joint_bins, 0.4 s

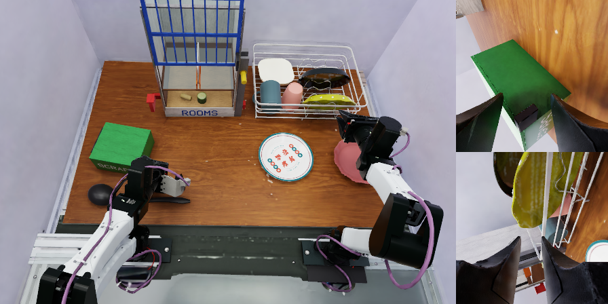R joints -15 75 36 18 -14 85, 399 -333 181, 94 -1 -34, -34 0 -94, 24. L joints -14 41 10 -8 -7 89, 256 303 60, 79 -6 -61, -60 10 -79, 55. Camera -168 68 934, 49 -3 -87, 1 -100 5

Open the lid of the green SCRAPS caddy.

128 128 128 129 127 128 71 128 128 128 128 128 128 166
